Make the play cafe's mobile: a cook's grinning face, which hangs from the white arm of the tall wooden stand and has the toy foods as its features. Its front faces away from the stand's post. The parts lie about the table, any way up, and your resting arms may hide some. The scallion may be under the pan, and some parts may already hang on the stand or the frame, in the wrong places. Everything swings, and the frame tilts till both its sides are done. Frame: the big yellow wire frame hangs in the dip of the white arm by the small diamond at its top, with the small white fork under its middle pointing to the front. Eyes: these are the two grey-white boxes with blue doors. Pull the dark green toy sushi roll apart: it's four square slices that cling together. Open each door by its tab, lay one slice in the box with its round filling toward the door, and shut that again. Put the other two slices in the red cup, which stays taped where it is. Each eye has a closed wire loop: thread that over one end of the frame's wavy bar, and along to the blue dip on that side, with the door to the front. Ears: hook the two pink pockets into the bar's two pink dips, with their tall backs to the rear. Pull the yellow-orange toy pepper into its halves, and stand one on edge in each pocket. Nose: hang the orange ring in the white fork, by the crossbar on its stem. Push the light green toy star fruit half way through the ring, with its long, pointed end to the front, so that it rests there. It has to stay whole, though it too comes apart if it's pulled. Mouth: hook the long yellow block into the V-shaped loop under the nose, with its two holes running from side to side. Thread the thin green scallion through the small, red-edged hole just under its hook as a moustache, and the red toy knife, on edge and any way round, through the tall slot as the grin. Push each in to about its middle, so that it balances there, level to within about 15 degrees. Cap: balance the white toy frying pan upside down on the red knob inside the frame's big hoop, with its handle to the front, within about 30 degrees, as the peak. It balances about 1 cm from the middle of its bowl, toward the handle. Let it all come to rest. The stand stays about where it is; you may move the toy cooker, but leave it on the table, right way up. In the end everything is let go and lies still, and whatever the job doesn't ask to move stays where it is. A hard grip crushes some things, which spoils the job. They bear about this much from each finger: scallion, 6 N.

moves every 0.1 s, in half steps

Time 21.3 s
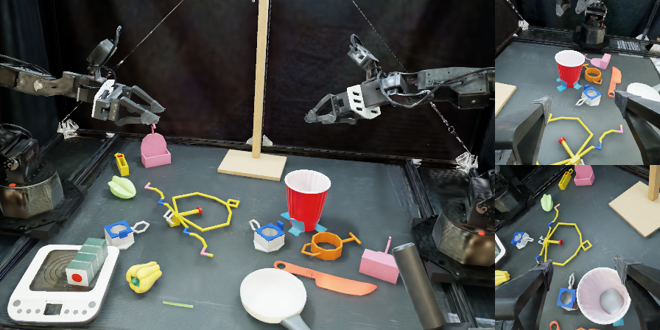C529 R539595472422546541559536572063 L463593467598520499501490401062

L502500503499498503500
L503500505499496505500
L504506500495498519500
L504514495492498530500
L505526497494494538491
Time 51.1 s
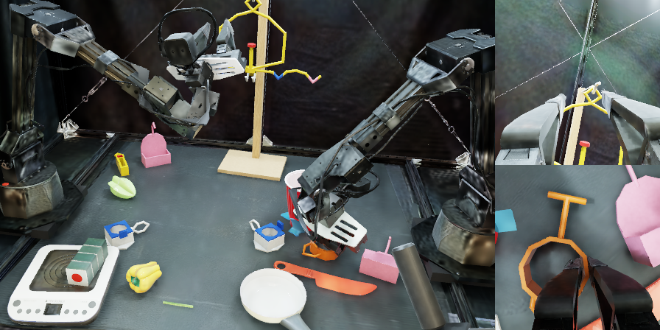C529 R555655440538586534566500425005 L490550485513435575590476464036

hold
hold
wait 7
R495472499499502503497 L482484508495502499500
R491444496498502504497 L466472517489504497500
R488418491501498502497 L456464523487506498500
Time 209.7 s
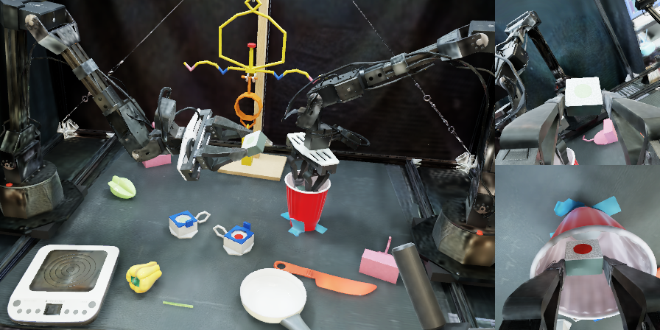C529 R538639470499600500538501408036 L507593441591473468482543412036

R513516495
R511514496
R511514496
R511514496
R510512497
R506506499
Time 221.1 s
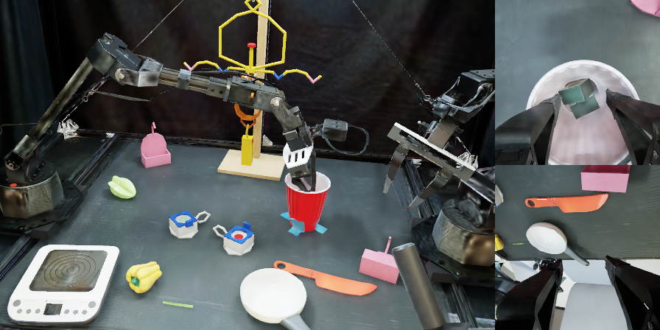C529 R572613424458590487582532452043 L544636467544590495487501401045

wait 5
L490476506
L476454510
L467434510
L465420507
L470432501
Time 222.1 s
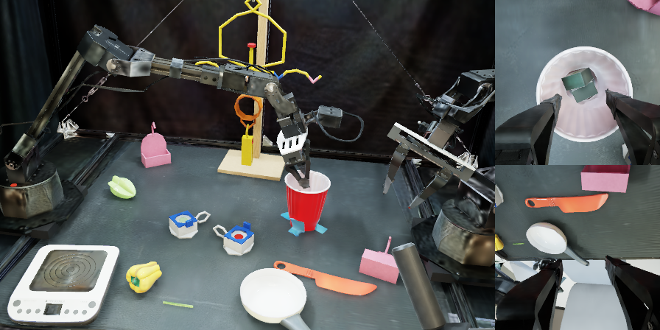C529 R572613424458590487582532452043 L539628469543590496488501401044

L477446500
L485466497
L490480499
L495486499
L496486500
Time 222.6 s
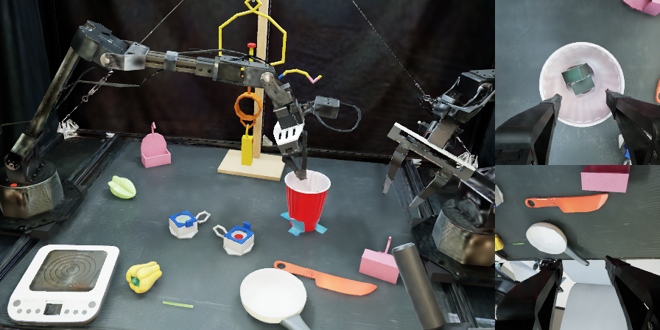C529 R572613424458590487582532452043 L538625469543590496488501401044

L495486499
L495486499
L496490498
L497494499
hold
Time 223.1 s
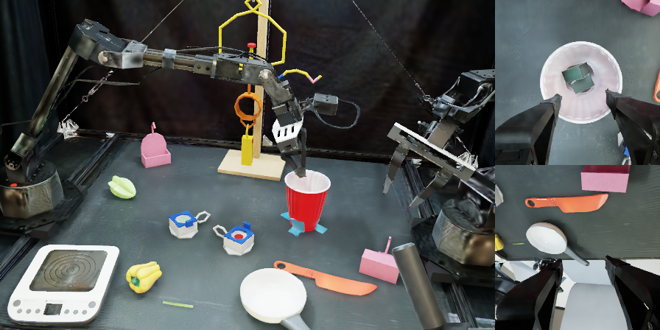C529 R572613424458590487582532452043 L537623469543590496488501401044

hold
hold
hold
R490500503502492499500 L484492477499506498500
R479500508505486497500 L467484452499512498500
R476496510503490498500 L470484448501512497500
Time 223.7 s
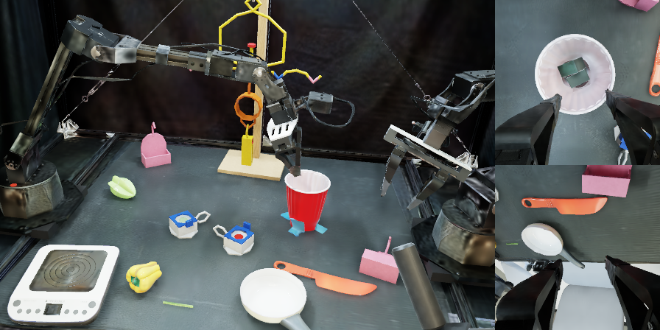C529 R571614424461591487585530458043 L534621466544590494485501401044

R467494510503486498500 L463484436501514497500
R459494510505478497500 L455484434500516500500
R450494513505476497500 L447480433500516500500
R461492509503486501500 L463488452500512500500
R455492510502484499507 L463492452500512500500
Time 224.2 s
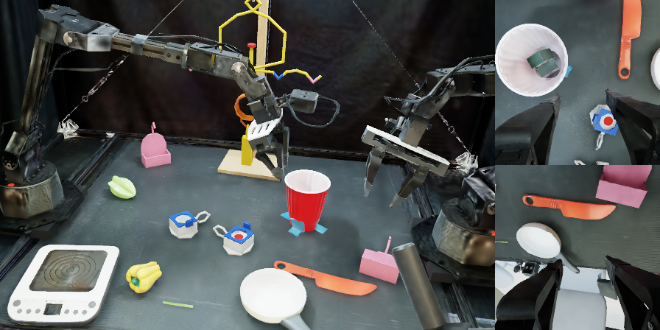C529 R564615426468593484592528473044 L524616454544589490476501403044

R445496513503478498507 L455492447500514500500
R433500520502476496500 L446488439499516498500
R451494515502484499500 L464490449501514497500
R447498517502484499500 L461494449500514500500
R438502520502478499500 L454494448501514502500
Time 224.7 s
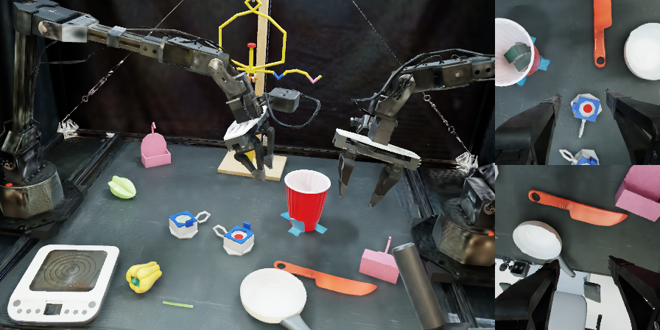C529 R554618429476595481597523490049 L515613445545588486468501405044

R425506525502476496500 L444490440500516500500
R445500520500484500500 L462496450500512500500
R444500519500482500507 L460498451501512502500
R434504522502478499507 L454498448501514502500
R424508528502474499500 L444494440501516502500
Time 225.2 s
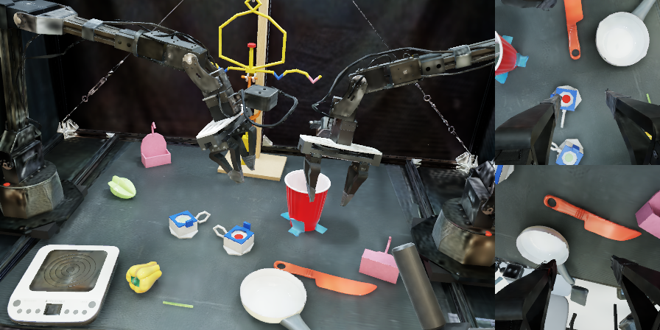C529 R542622433484596478598518508055 L505608435544588482459502409044

R446500518500484500500 L460500451501512502500
R446500522501484502500 L461500453501512502500
R440504523503478501500 L453500451501512502500
R427508529502474499500 L444496440501514502500
R448500521503482501500 L459502452502512503500
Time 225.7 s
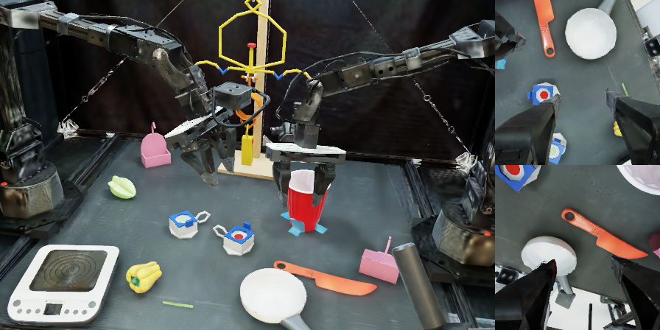C529 R530627437492597477596513525056 L495604424544587477451502413044

R446498522501482502506 L458502455502512503500
R439498522501476502506 L452502454500512504500
R428502528503472501500 L443496441499514503500
R423500531503468501500 L439496434501516502500
R417498532503466501500 L441496437501516502500
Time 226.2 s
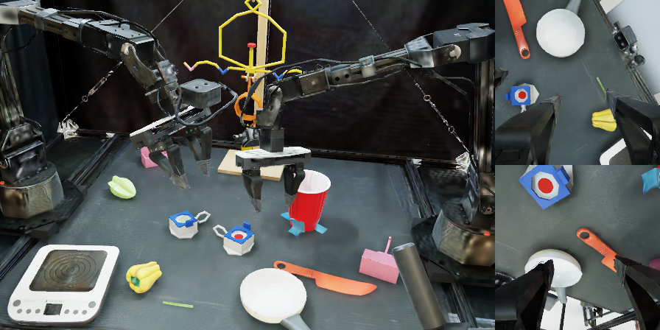C529 R518632441502597477589509545061 L484600414543586472443502418044

R435492528503474501500 L457504453502512503500
R434488526504470500500 L468506465502510503500
R428488523503462498500 L472508472500506504500
R426490524503458498500 L482510481500504504500
R433490525503462498500 L490514487503502505500
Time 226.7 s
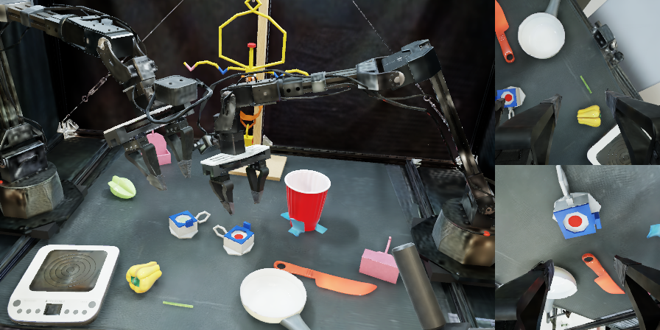C529 R504636446514597480574503567061 L478597408542585469438502421044

R448484518503470501500 L498518492503502505500
R460488514503476501500 L500518493
R468488512504478502500 L502518492
R474488511504480502500 L500520493
R478482506502486503500 L500518493
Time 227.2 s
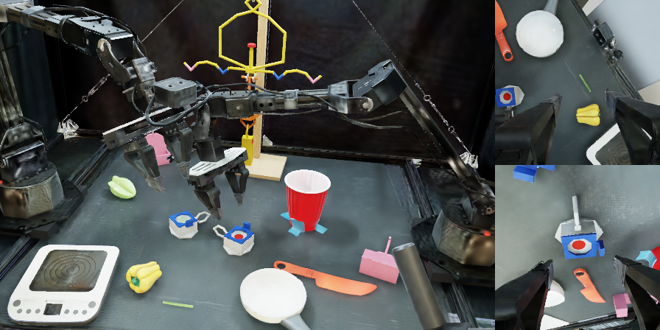C529 R498641449522596484561499579061 L477598408541586470438501421044

R483482503501490506500 L501514495
R487482501501494506500 L500508496
R488482500501494509500
R490482499501494509500
R491484496501494509500
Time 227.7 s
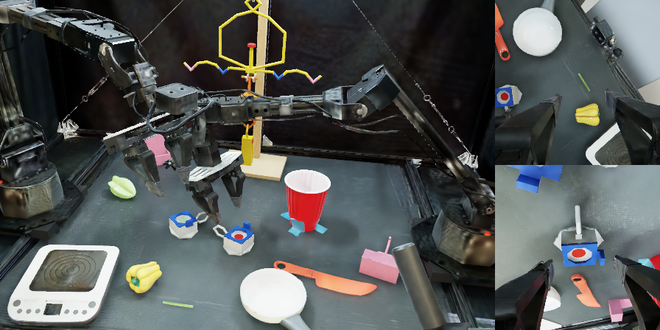C529 R497643450523596485558499582061 L477600407540587470438501422044

R495482499501496506500
R495480496
R496476498
R495472499501500506500
R495472499501500506500
R495470499500500507500
R495472499500498507500
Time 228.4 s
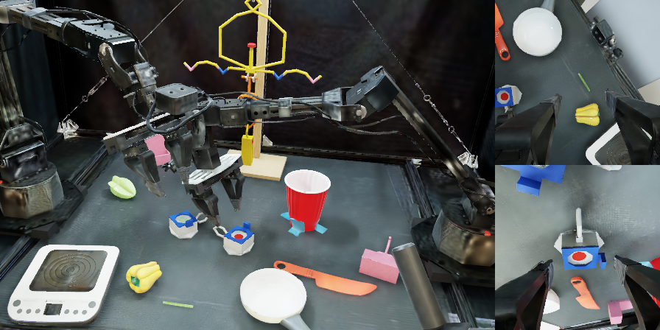C529 R497644450523596486557498582061 L477600407540587470438501422044

R497474499
R497478499
R497486499
R498494501
hold
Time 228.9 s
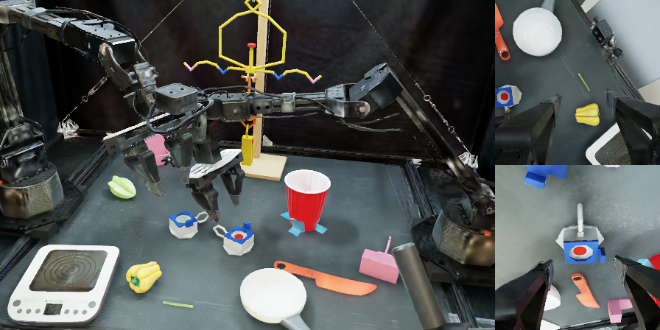C529 R497641450521597486557500582061 L477600407540587470438501422044

hold
hold
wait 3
R506514494
R508530491498502501500
R510540490
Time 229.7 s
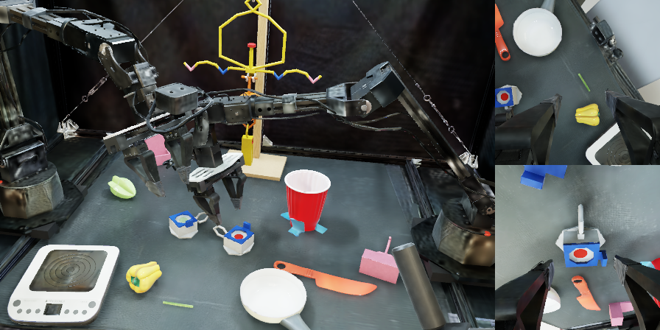C529 R498644449521597485557500582061 L477600407540587470438501422044

R510542490
R506528494
R504524495
R504524495
R507526496501498497500
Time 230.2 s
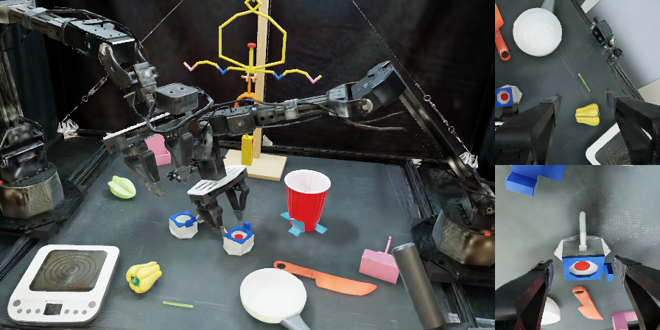C529 R499650448520597485557501582061 L477600407540587470438501422044

R504522495
R505520497
R505526497
R506528499
R506528499
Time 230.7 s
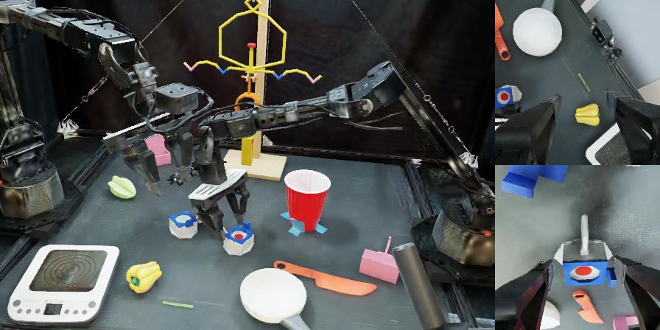C529 R500652447520597485557501582061 L477600407540587470438501422044

R506526499
R506520499
R506518499
R505516497
R504516500
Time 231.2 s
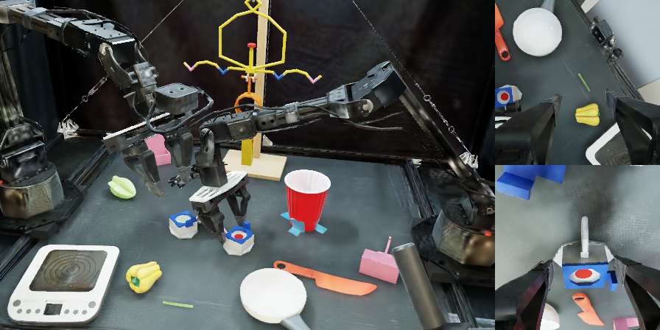C529 R500653447520597485557501582061 L477600407540587470438501422044

R503516498
R504516500
R503512501
R502510499
R501504502
hold
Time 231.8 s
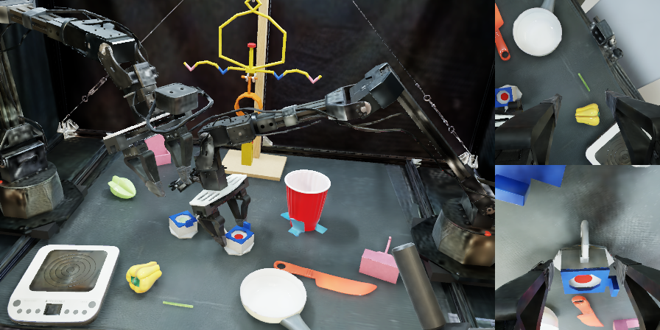C529 R500655447521597485557500582061 L477600407540587470438501422044

hold
hold
R499500498500500500460
R499500498500500500460
R498500501500500500460
R500500500500500500460
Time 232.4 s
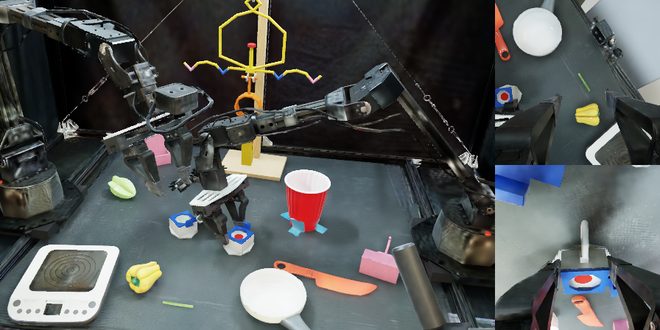C529 R500655447521597485557500582045 L477600407540587470438501422044

R500500500500500500460
R498498501500500500460
hold
hold
hold
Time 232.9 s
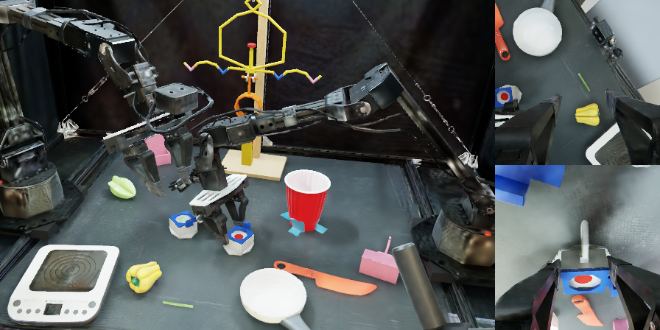C529 R500655447522597485557500582045 L477600407540587470438501422044

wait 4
R496466500500500504490
R492434502501500506490
R496406505506504506490
R498384508513508506490
R511394512524516509490
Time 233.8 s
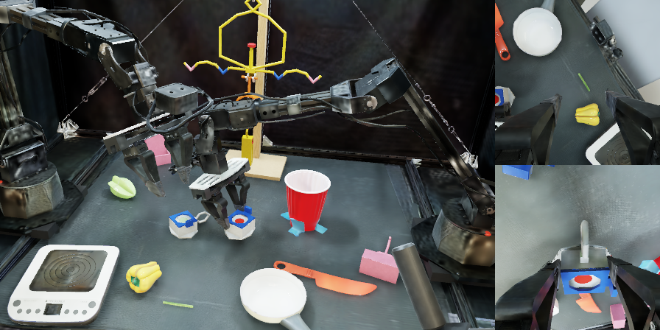C529 R501644449521597489559496580045 L477600407540587470438501422044

R521410513533522509490
R527426514537524511490
R532436519537524511490
R532440523538524513490
R534442527538526513490
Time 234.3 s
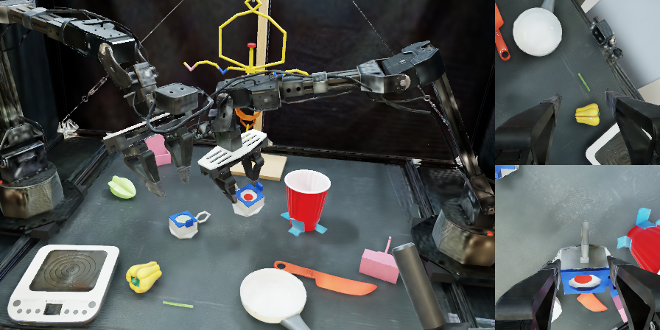C529 R506630452515598513574481565045 L477600407540587470438501422044

R536442530537526516490
R537442532537524516490
R541440534538524517490
R544440537538524517490
R549440541540524516490
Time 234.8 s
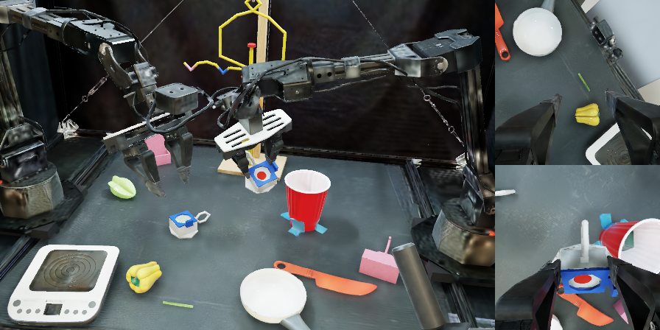C529 R513619459508592537587475542045 L477600407540587470438501422044

R554440545539524515490
R559440549539522512490
R563442549541522511490
R566444550543522510490
R568446549544520509490
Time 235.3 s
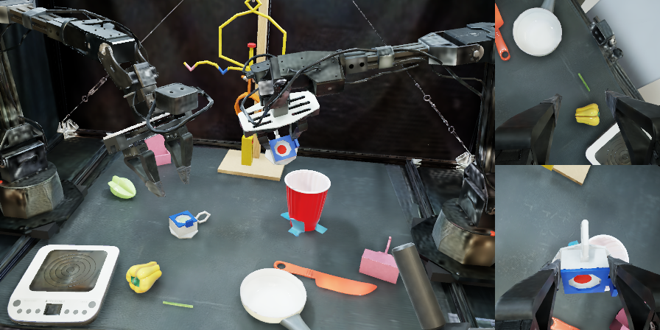C529 R524607469508579561595475519045 L477600407540587470438501422044

R567450551544518509490
R568452553544518509490
R545468538531512505490
R545474541528512505490
R551474549531514505490
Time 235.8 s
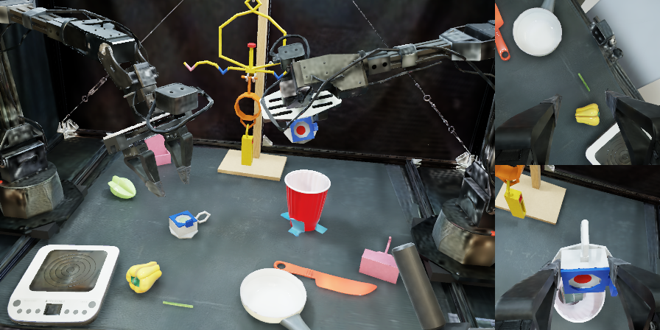C529 R534599478512562577598479503045 L477600407540587470438501422044

R550476547529514506490
R554476554532514507490
R559476563533514509490
R554478557530512508490
R555480558528512509490
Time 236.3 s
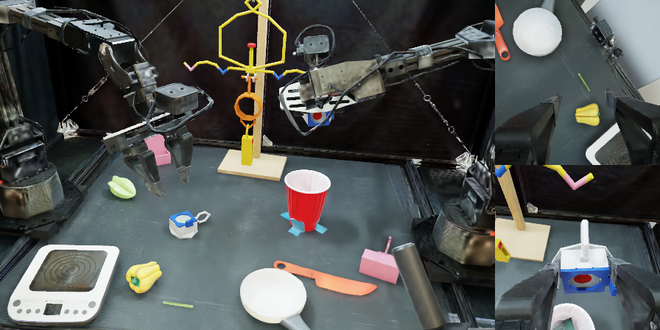C529 R544593488515546587599487490045 L477600407540587470438501422044

R556484560528512509490
R557486559527512507490
R540492541520508502490
R532494535517506502490
R529494534516506504490
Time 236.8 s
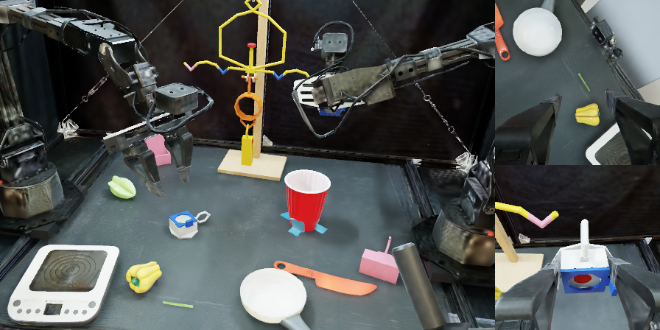C529 R552590497518534592598495482045 L477600407540587470438501422044

R530496536516506504490
R528496532515506503490
R522498526512504500490
R512500521509504499490
R501502518508502498490
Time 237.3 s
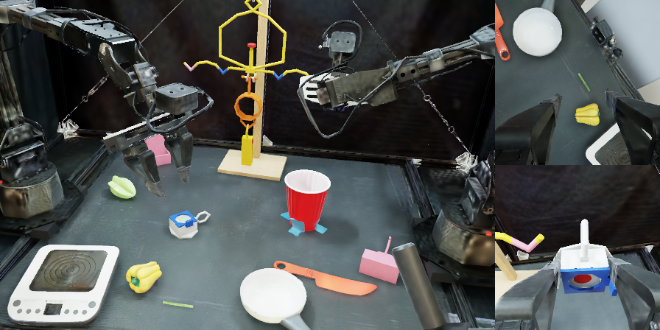C529 R555589502520529594598500479045 L477600407540587470438501422044

R496506516508502498490
R491508517507502496490
R488508516505502497490
R492504514
R496502509
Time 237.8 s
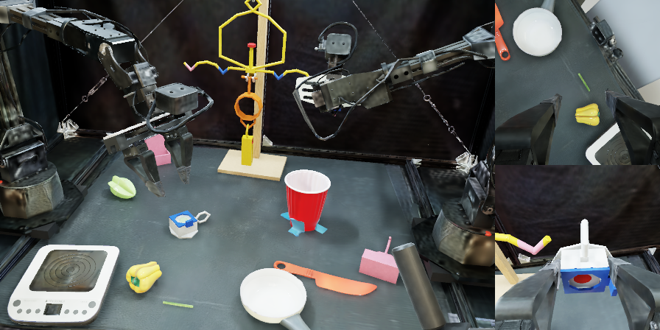C529 R554590503520527594598500479045 L477600407540587470438501422044

R498502508
R500502507
R500502507
R500502507
R500502504
hold
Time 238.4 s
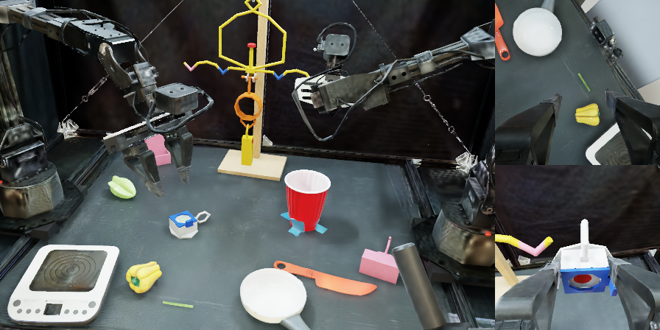C529 R554590504521526594598500479045 L477600407540587470438501422044

hold
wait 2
R494500501
R488502503
R483500503
R485500502
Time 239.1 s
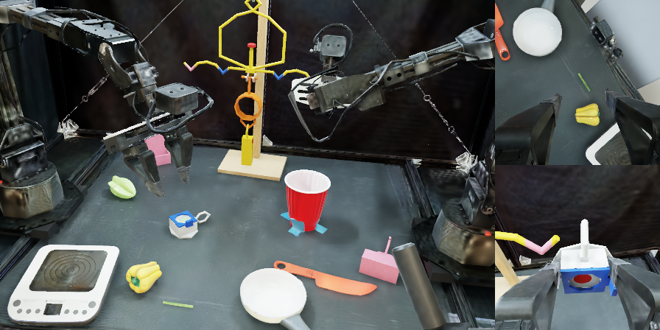C529 R552590504521525594598499478045 L477600407540587470438501422044

R485498502
R483496503
R483498503
R489498502
R494498501
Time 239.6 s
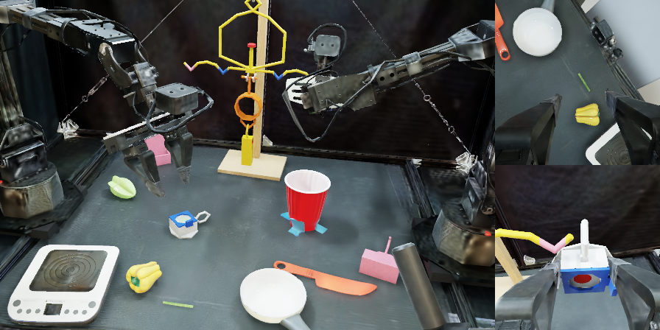C529 R549590505521525594598500478045 L477600407540587470438501422044

hold
hold
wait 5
R487502501
R472506504
R471512505
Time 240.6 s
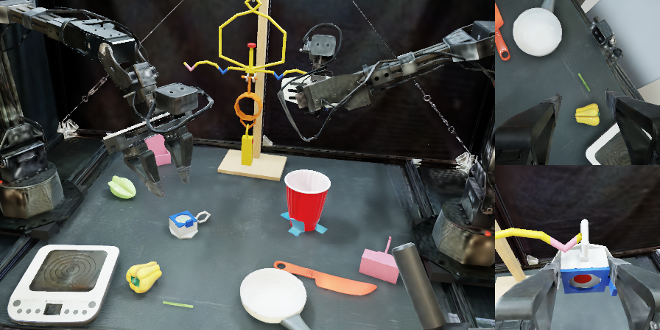C529 R546591505521525594598500478045 L477600407540587470438501422044

R472516504
R477512504
R480510505
R481502504
R480496505
